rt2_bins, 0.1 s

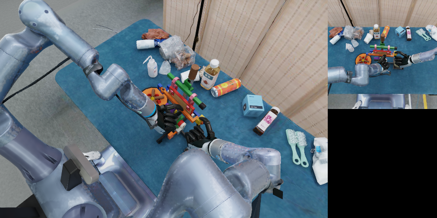R 468 -105 231, 70 71 -4, -15 9 -99, 21, tips -7 97 113, -21 118 142, -24 79 88, -41 80 80, -57 82 66. L 448 -38 233, 95 -29 -11, -11 1 -99, 10, tips -1 99 114, 19 111 145, 19 78 80, 37 82 73, 54 83 64. Camera 181 -221 850, 32 34 -89, 73 -68 0

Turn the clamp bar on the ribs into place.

0 124 128 128 129 127 126 255 128 128 128 128 128 128 128 128 128 128 128 128 128 128 128 127 128 128 130 128 120 255 128 128 128 128 128 128 128 128 128 128 128 128 128 128 128
